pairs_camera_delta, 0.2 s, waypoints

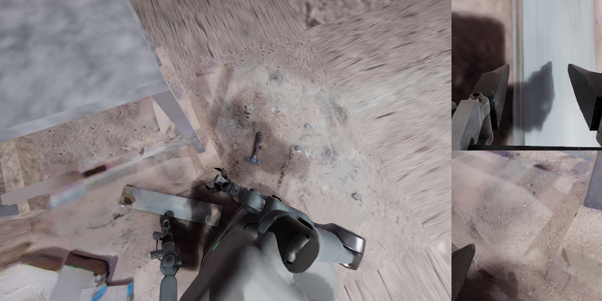R -93 142 913, -71 -28 65, 51 -83 21, 101. L -395 432 1069, -35 -54 76, 15 -84 -53, 47. Camera 1170, -1 -23 -97

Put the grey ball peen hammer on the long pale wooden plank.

R: position x=+5 y=-2 z=+3 rotation rx=-0.6 ry=+0.3 rz=-2.4 | L: position x=+1 y=-3 z=-9 rotation rx=+0.0 ry=+0.0 rz=-0.1 grip=-1
